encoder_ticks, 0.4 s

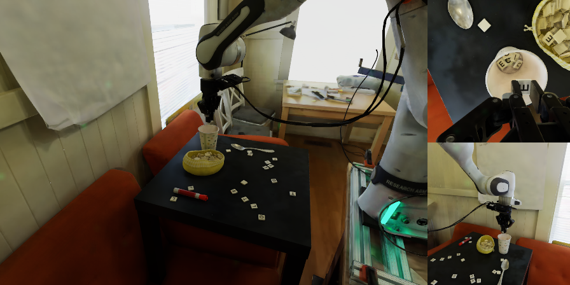R joints 0 27 -11 -105 8 132 -8, 635 -115 160, 0 1 -100, 11 99 1, 17. Camera 206 666 520, 41 -78 -47, -88 -47 1
2043,2350,1923,853,2137,3544,1952,17

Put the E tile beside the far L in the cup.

2045,2380,1921,872,2136,3550,1955,0
